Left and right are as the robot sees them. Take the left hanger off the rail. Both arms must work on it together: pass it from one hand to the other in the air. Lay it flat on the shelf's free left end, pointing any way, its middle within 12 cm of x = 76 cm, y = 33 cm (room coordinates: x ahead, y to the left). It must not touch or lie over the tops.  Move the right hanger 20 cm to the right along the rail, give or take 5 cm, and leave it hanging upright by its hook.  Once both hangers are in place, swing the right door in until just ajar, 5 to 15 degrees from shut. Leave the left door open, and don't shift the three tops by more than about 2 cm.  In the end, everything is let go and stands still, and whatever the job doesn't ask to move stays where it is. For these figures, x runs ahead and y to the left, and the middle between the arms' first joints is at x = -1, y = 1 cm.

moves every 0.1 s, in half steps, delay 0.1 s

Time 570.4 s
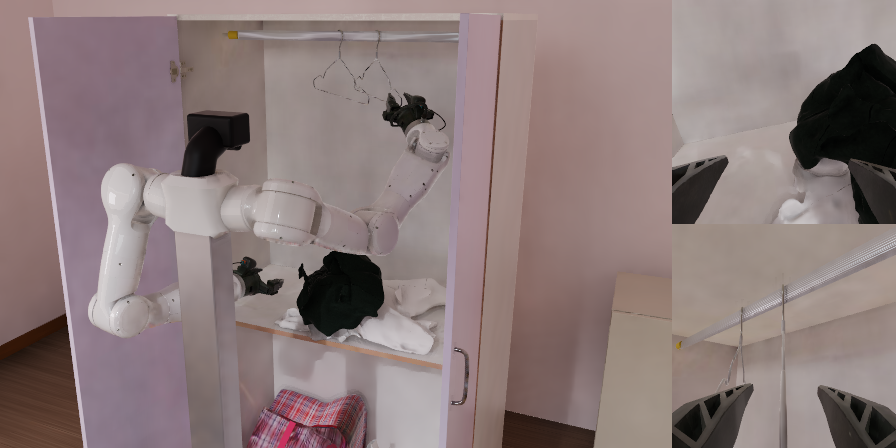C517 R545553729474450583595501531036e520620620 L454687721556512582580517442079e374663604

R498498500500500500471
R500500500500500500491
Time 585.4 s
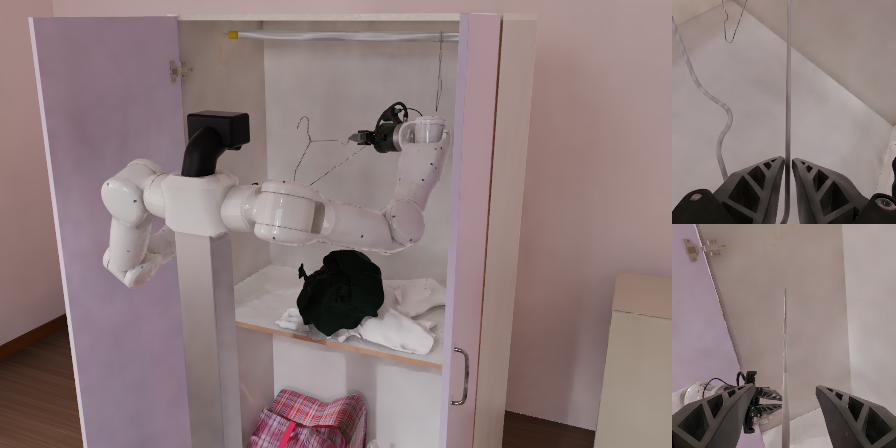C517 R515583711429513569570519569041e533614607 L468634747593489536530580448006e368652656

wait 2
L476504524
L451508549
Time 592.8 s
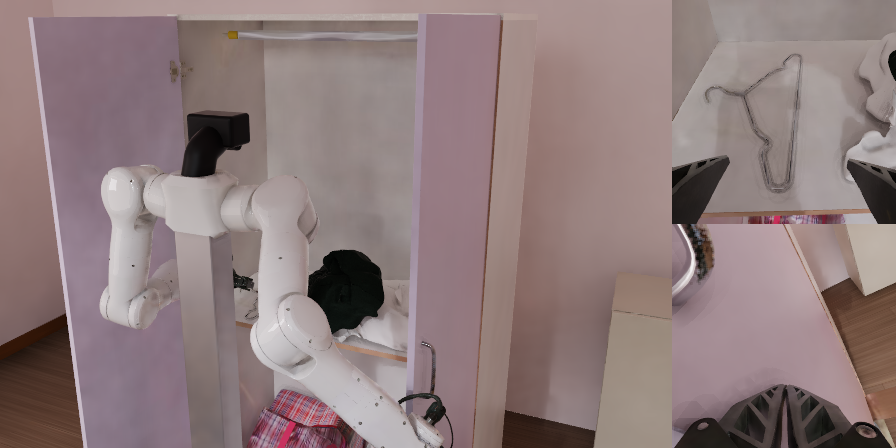C517 R543716564520544588577548458000e477630509 L427704741540553575588500452077e376665619

R411502549510492496500
R416500555510494496500
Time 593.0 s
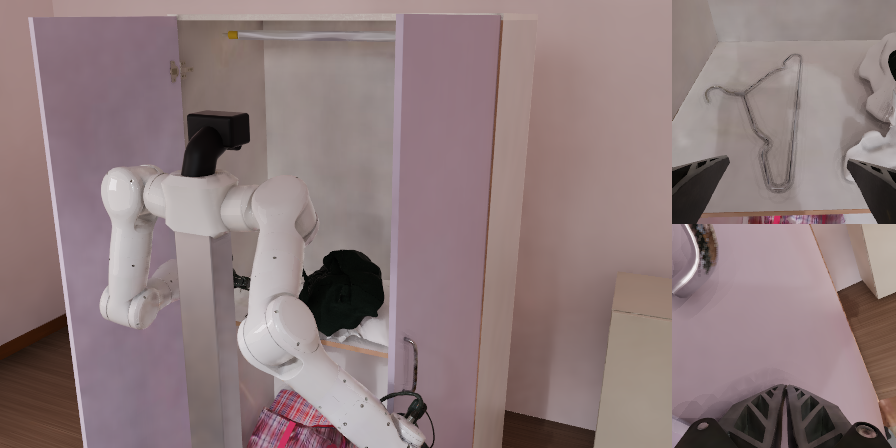C517 R532716570517540590580548463000e471630510 L427704741540553575588500452077e376665619

R420500558509494494500
R423500563509494494500
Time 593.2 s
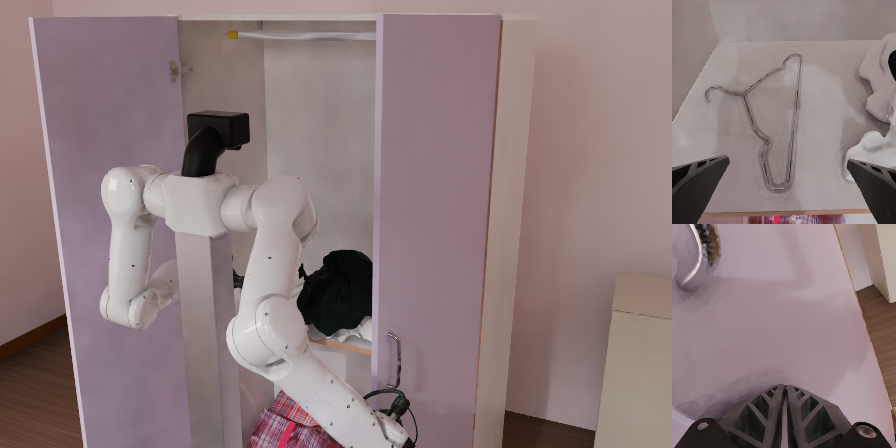C517 R524716576516536592582547467000e466630510 L427704741540553575588500452077e376665619

R426500567510494496500
R431498572510492496500
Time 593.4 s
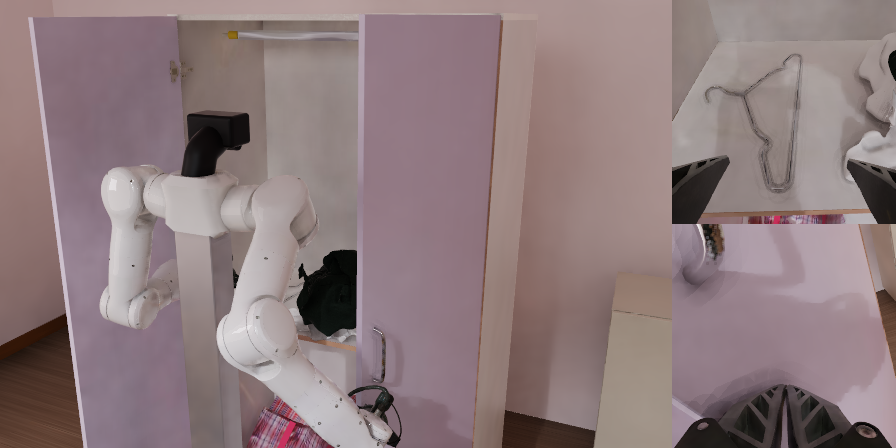C517 R517717582515534593583547470000e463631511 L427704741540553575588500452077e376665619

R434498576510492496500
R438496581512494496500
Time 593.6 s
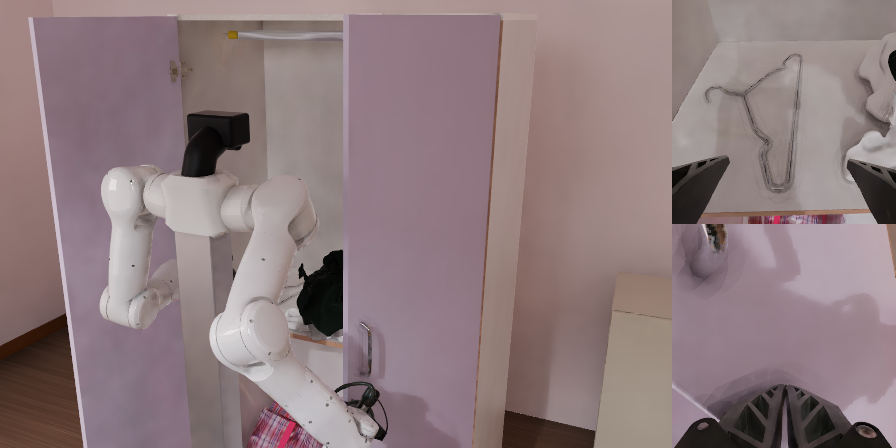C517 R510717590512531594585546474000e460632513 L427704741540553575588500452077e376665619

R441496583512494496500
R447496586509494492500
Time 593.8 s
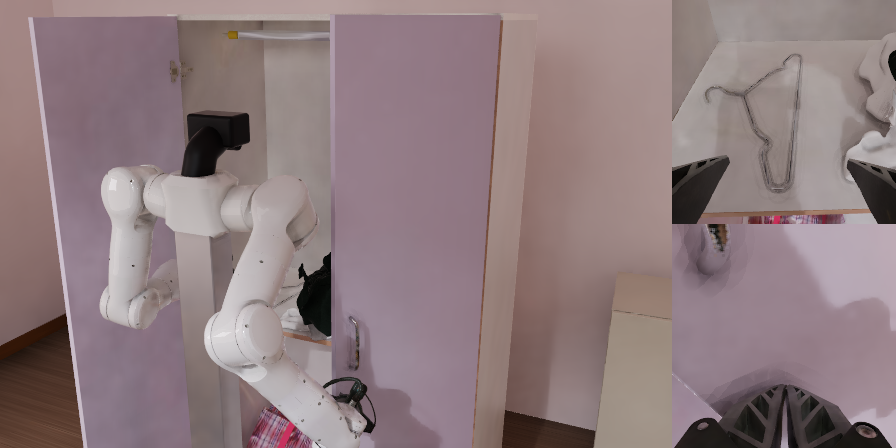C517 R504717598510527596586546477000e457634515 L427704741540553575588500452077e376665619

R452496587507494491500
R456494590506494489500
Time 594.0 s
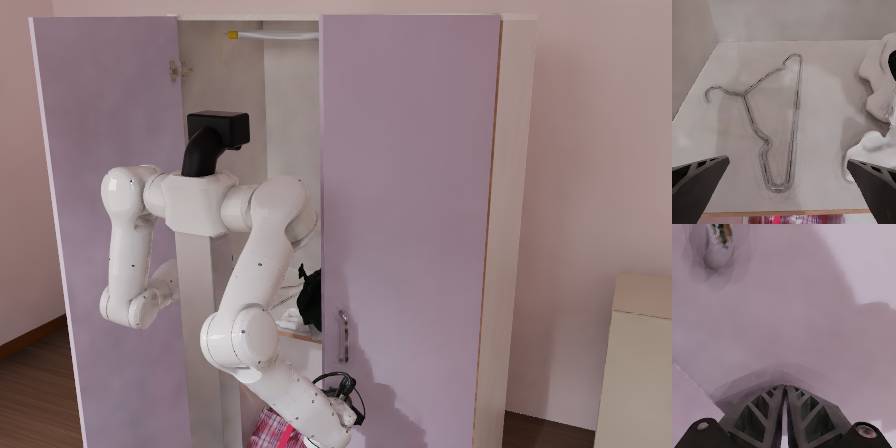C517 R500717604509526596588544480000e456636516 L427704741540553575588500452077e376665619

R459494592504494489500
R463494595504496489500
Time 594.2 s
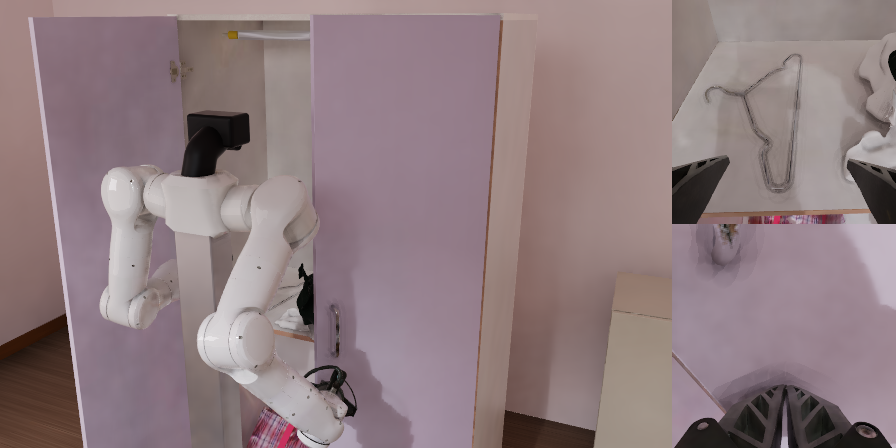C517 R495717613508525597590540482000e454638519 L427704741540553575588500452077e376665619

R467492597504496489500
R472492600504496489500
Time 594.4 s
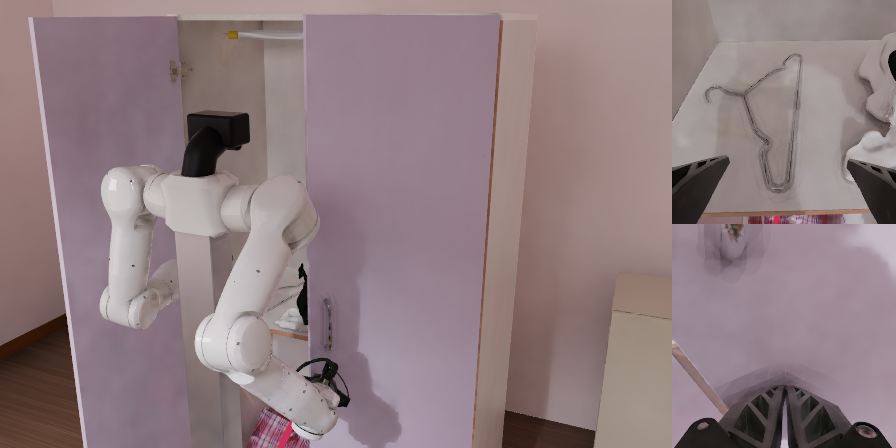C517 R491717624507524597592536484000e452642523 L427704741540553575588500452077e376665619

R474492602504494489500
R479492603506494489500
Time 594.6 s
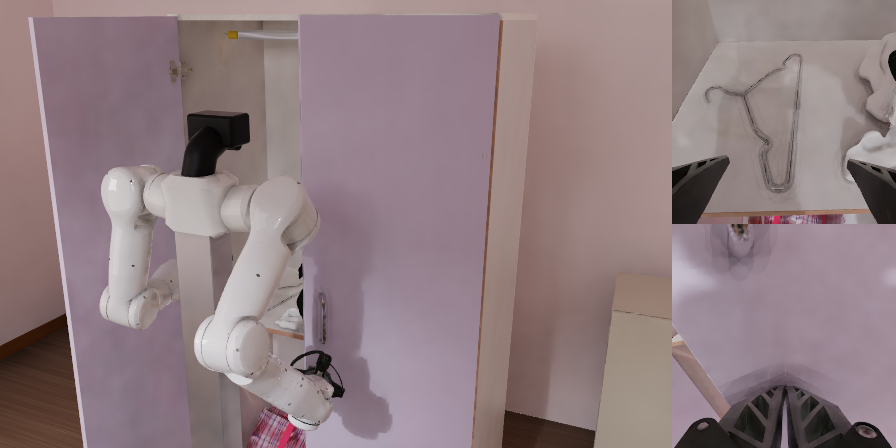C517 R488717631506524597593533486000e451644526 L427704741540553575588500452077e376665619

R484492602506496487500
R491494603504496487500
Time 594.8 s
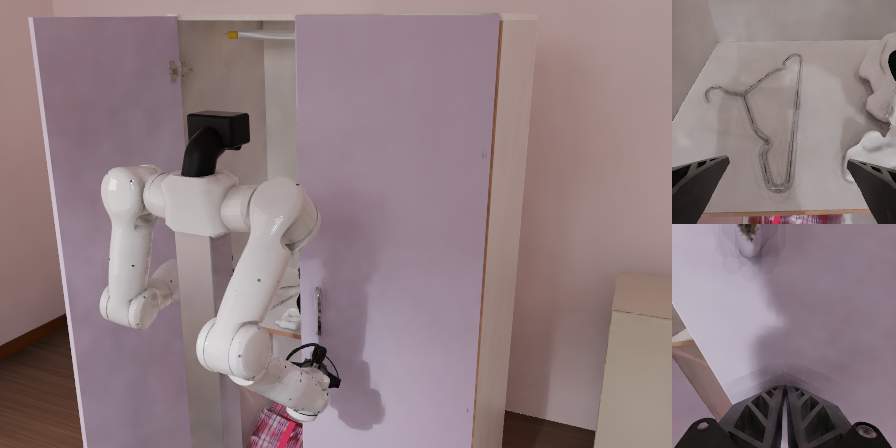C517 R486717641505522597595528488000e451648530 L427704741540553575588500452077e376665619

R493492605504496489500
R499492602504496489500
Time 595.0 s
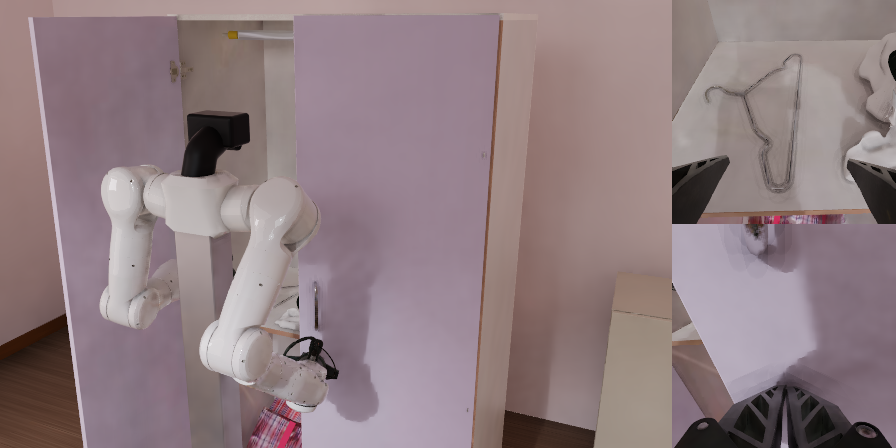C517 R485717653504521598597523491000e452653537 L427704741540553575588500452077e376665619

R500492597504496489500
R505492588504496489500
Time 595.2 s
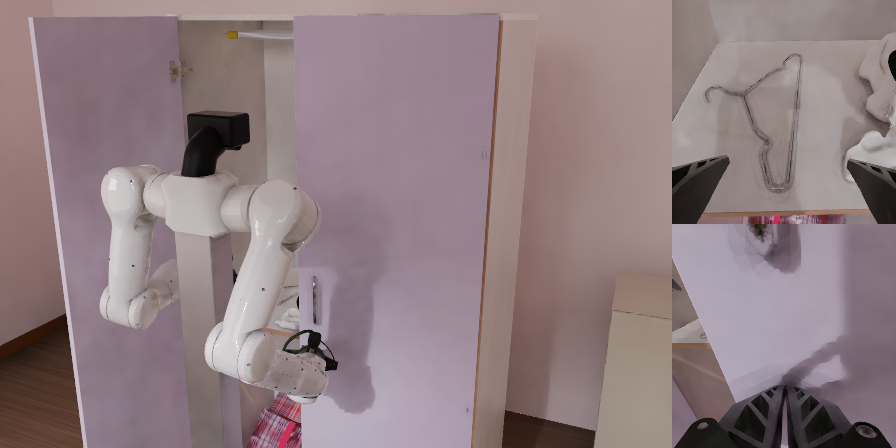C517 R484717660504521598598520492000e453655541 L427704741540553575588500452077e376665619

R506492582505496491500
R510496571503496491500
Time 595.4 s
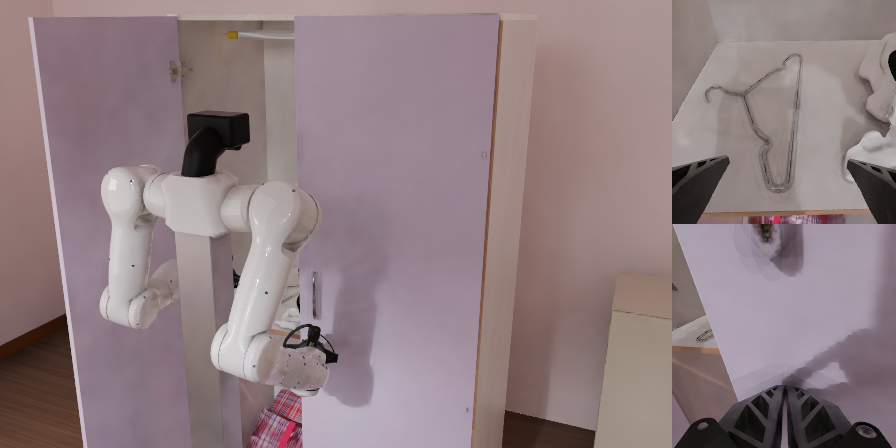C517 R485717670503519598598516494000e456659548 L427704741540553575588500452077e376665619

R509496565503498493500
R511494557503498493500
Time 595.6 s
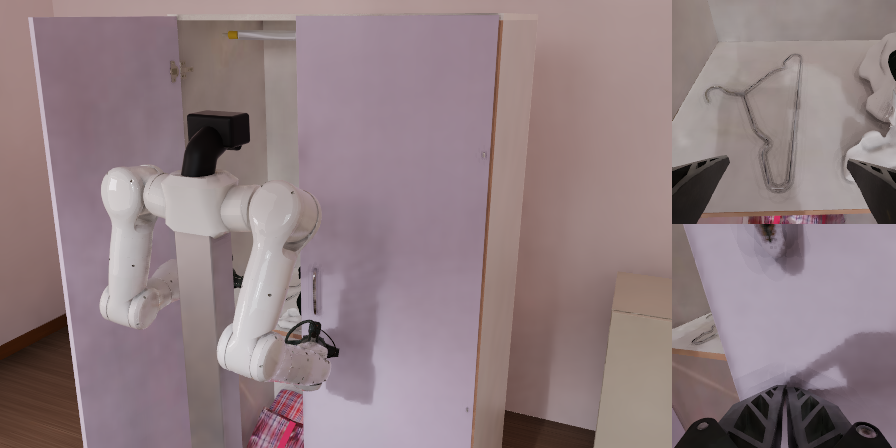C517 R485717675502519598599514495000e457661551 L427704741540553575588500452077e376665619

R509494551501498494500
R509496541
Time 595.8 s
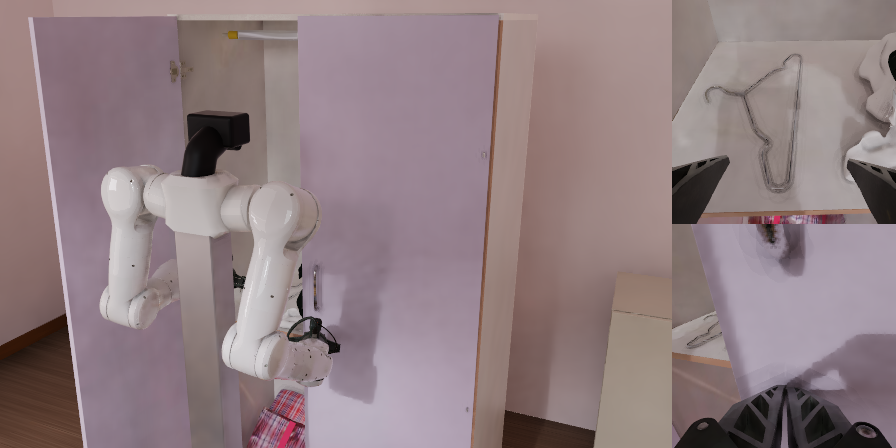C517 R486717680502519598599512496000e459662555 L427704741540553575588500452077e376665619

R506496536501498496500
R506498525
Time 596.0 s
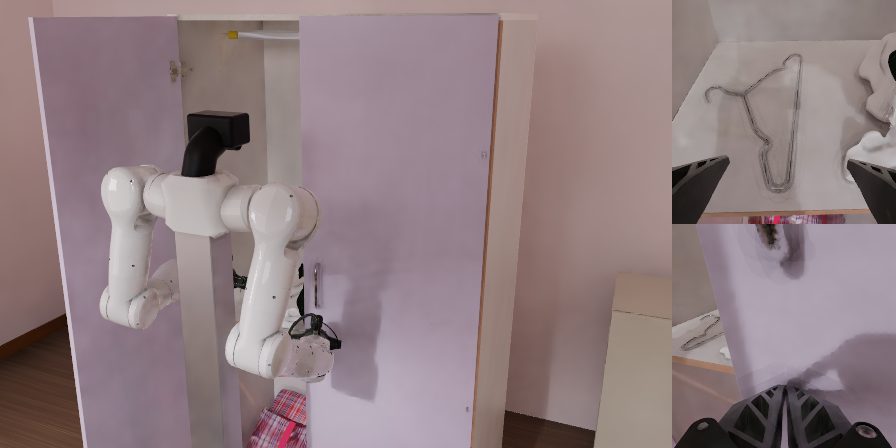C517 R487717684502519598599511496000e460663558 L427704741540553575588500452077e376665619

R505498519
R504500510
